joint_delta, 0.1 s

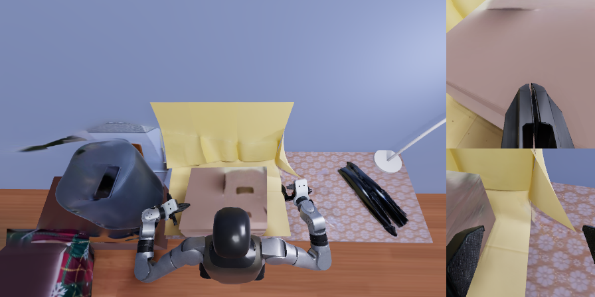R joints 7 -64 -44 -32 85 64 -8, 281 -259 195, 84 15 -52, 18 -98 1, 81. L joints 35 65 44 -23 -50 7 -71, 182 195 184, 40 -81 -43, -91 -41 -8, 0. Camera -86 12 1219, 47 3 -88, 2 -100 -2

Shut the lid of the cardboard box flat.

R500500500500500500500501 L529506510476528530526501
